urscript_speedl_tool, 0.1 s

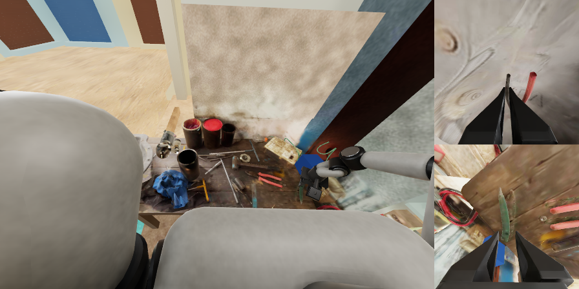R 436 577 282, 0 100 -1, -86 0 51, 31. L -403 528 301, 0 100 4, -99 1 -16, 7. Base. Camera 614, 2 73 69, 100 -3 0

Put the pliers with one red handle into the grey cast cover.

speedl(in_tool([-0.001, -0.014, -0.003, 0.00, 0.00, 0.00]), a=5) # right
rq_move(165) # right
speedl(in_tool([0.000, 0.006, 0.000, 0.00, 0.00, 0.00]), a=5) # left
rq_move(255) # left
set_base([0.000, 0.000, 0.00])
